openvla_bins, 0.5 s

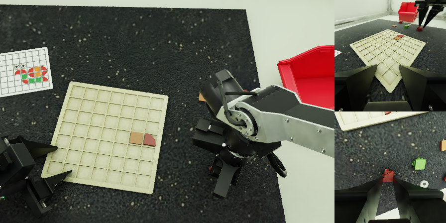R 108 108 700, -9 44 89, 39 -81 44, 23. L -206 96 689, 58 -16 80, 58 77 -27, 54. Camera 691, 10 -44 -89

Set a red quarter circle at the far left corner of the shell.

101 115 118 119 148 175 46 128 128 128 128 128 128 152
